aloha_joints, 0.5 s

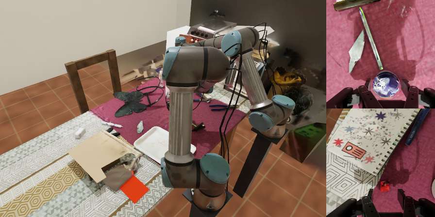R joints 83 -49 74 -116 -90 -38, 747 -269 58, 0 0 -100, -51 86 0, 54. L joints 45 -65 109 -134 -90 -25, 493 4 16, 0 0 -100, 34 94 0, 66. Camera -199 759 875, 57 -52 -63, -67 -74 0
[0.787, -1.130, 1.900, -2.342, -1.574, -0.432, 0.75, 1.440, -0.847, 1.292, -2.017, -1.575, -0.660, 0.62]

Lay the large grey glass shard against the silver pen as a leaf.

[0.792, -1.189, 1.882, -2.264, -1.574, -0.428, 0.74, 1.440, -0.847, 1.292, -2.017, -1.575, -0.660, 0.62]
